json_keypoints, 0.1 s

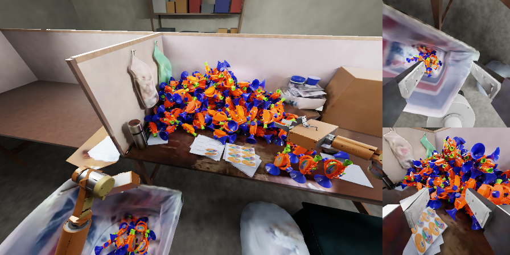R 840 -395 243, 85 48 -23, 49 -87 -3, 45. L 670 288 -5, 29 -4 -96, 25 -96 12, 59. Base. Camera 401 -1 600, 75 0 -66, 0 -100 0
{"right": {"points": [738.7, -452.3, 270.9, 824.4, -366.3, 244.3, 856.0, -422.8, 242.2]}, "left": {"points": [634.7, 293.0, 109.4, 679.4, 250.2, -0.7, 659.6, 325.8, -10.0]}, "base": [0.0, 0.0, 0.000]}

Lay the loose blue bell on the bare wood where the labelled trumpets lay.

{"right": {"points": [738.6, -452.1, 270.8, 824.7, -366.8, 244.2, 855.6, -422.3, 242.3]}, "left": {"points": [634.9, 293.2, 109.5, 679.4, 250.3, -0.6, 659.6, 325.7, -10.0]}, "base": [2.9, 0.5, 0.006]}
